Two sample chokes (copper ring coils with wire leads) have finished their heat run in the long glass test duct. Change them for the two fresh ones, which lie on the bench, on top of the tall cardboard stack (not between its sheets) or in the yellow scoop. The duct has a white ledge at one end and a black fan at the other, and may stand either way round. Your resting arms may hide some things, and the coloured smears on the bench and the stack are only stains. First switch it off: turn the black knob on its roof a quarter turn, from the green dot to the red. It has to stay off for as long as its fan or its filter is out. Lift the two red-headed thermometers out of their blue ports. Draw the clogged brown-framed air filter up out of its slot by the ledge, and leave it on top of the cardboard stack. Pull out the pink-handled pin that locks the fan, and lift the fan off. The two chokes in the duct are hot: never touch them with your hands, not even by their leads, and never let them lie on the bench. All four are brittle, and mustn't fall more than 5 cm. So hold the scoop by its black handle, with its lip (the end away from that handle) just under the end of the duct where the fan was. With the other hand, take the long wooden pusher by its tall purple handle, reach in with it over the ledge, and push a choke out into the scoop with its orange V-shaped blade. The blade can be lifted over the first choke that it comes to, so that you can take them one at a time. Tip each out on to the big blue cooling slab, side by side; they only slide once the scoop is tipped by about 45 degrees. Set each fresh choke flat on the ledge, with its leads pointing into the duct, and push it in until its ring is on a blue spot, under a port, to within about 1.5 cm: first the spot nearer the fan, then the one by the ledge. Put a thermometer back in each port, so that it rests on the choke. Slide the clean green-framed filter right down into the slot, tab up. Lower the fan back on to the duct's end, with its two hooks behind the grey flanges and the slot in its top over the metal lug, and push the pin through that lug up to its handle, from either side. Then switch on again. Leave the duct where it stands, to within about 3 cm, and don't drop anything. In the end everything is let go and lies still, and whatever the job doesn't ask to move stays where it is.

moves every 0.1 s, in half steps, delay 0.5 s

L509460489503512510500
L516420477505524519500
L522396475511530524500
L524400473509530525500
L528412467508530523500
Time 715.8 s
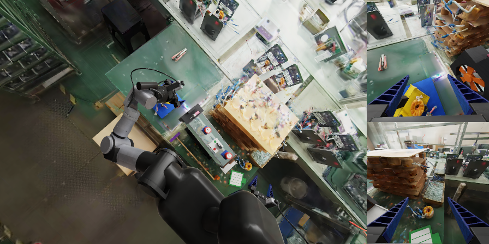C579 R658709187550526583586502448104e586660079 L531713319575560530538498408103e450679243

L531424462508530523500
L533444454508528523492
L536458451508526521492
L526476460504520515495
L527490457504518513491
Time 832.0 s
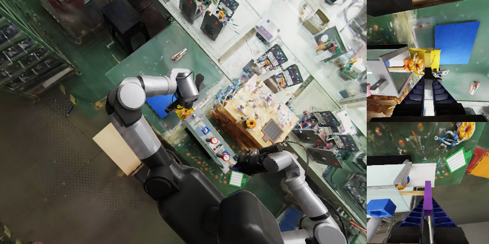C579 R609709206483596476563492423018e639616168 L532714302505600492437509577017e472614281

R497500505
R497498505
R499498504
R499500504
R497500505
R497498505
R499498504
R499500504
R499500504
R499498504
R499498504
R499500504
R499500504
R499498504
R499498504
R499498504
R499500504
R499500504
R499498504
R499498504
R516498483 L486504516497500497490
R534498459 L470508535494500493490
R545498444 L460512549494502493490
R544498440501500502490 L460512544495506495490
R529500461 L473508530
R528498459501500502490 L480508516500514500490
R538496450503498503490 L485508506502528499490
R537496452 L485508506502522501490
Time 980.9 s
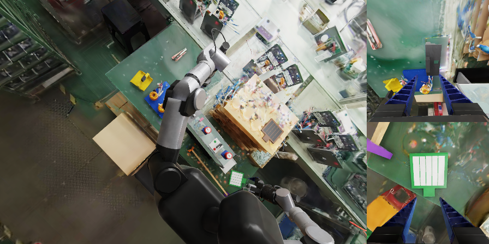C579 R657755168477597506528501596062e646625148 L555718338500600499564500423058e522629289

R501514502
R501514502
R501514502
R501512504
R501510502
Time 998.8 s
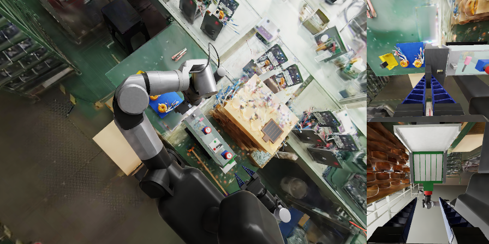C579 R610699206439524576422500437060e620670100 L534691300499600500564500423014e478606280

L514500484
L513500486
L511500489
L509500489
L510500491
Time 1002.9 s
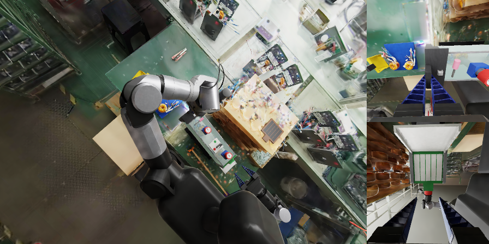C579 R610699206439524576422500437060e620670100 L542700289500600500563500422014e485604282

L500510500
L500512500
L500510500
L500500500
hold
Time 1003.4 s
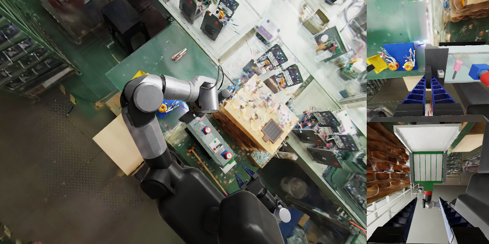C579 R610699206439524576422500437060e620670100 L542702289500600500563500423014e486604282

L498500501
hold
hold
hold
hold
L500500500500500500517
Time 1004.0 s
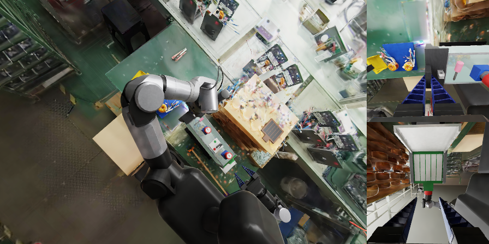C579 R610699206439524576422500437060e620670100 L542703289500600500563500423014e487604282

L500500500500500500517
L500500500500500500514
hold
hold
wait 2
L500474500
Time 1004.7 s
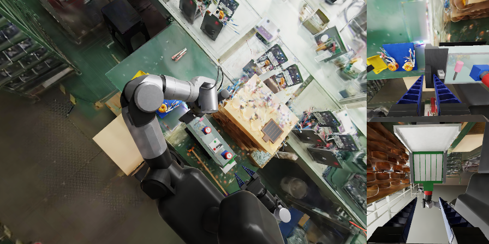C579 R610699206439524576422500437060e620670100 L542703289500600500563500423029e486604282

L500448500
L529446494
L554458485
L557464482
L533478491
L523496485
L525506477
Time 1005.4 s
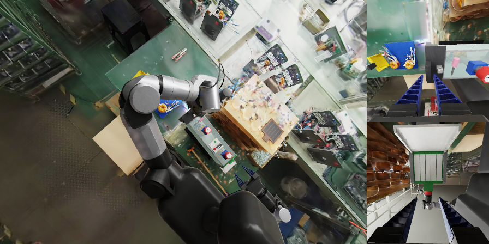C579 R610699206439524576422500437060e620670100 L542697288499600499563500423030e485603281

L526508474
L519508478
L516506481
L512504484
L509504489
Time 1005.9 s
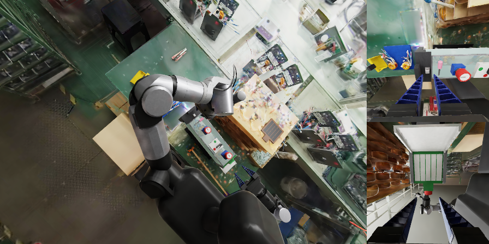C579 R610699206439524576422500437060e620670100 L552692284500600500563500423030e494599280

L507504490
L507502490
L508502492
L508502492
L508502492
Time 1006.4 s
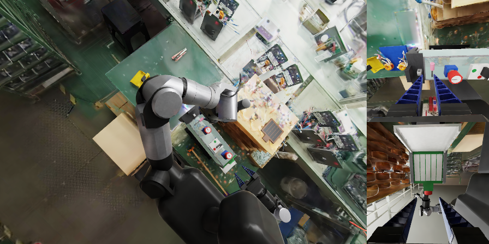C579 R610699206439524576422500437060e620670100 L556693280500600500563500423030e499597280

L505502495
hold
hold
hold
L499520498
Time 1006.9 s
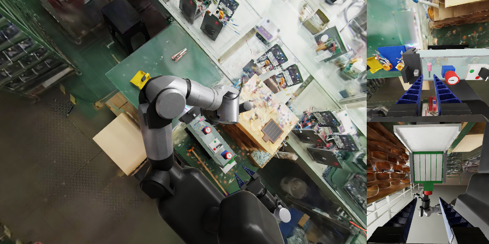C579 R610699206439524576422500437060e620670100 L558694278500600500563500422030e501597279

L499534496
L493536498
L493528498
L496518499
L498516499
L498516501
L496516501
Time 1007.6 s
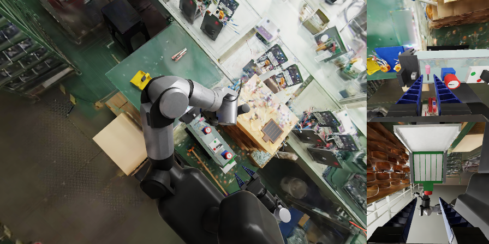C579 R610699206439524576422500437060e620670100 L559698277501600500563500422030e503597280

L496512501
L498512501
L498512501
L498512501
L498508501
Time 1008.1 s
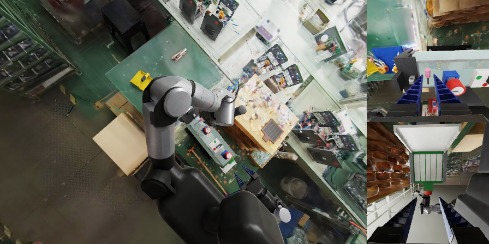C579 R610699206439524576422500437060e620670100 L558703277500600500563500422030e505599281

L496504501501500502470
L496502501500500500470
L498502501500500500484
L498502501501500502487
L498502501501500502487
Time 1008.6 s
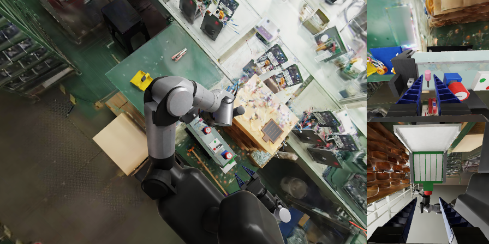C579 R610699206439524576422500437060e620670100 L558705277500600500563500422030e506599281

L498502501500500500487
hold
hold
hold
hold
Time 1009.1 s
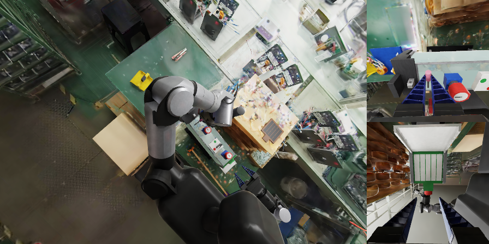C579 R610699206439524576422500437060e620670100 L558705277500600500563500422014e506599281

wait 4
L503486510499500502490
L507470517497500505490
L525476539494498508490
L535490550492498508490
L524498541495498505490
L514500534497498505490
L509502533495498505490
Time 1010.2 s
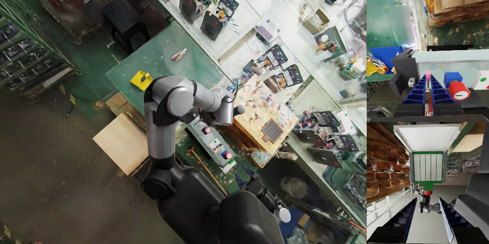C579 R610699206439524576422500437060e620670100 L558704278499600499563500422014e507600281

L507502533495498505490
L506500521
L497502513
L490504509
L488504510
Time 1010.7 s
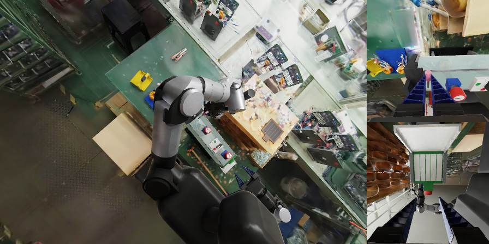C579 R610699206439524576422500437060e620670100 L563702287492599494563500422014e514602282

L490504509
L492504508
L492504508
L492504508
L490504509
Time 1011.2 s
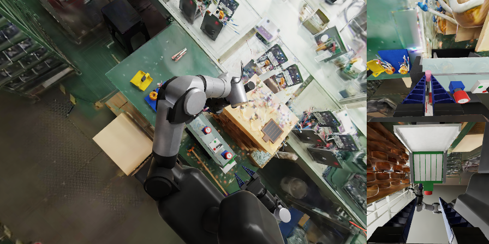C579 R610699206439524576422500437060e620670100 L563703291491599492564500423014e516605283

L493502506
L497502503
hold
hold
hold
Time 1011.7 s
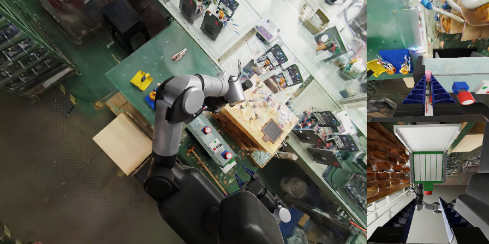C579 R610699206439524576422500437060e620670100 L561704293491599492564500423014e514605283

hold
L496500499
L493498496
L495498495
L495498495
L492498494
L495498495
L496498495
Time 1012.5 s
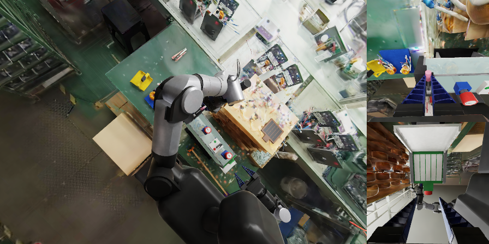C579 R610699206439524576422500437060e620670100 L560704293490599492564500423014e514605284

L495500495
L495500495
L493498496
L493498496
L490498494
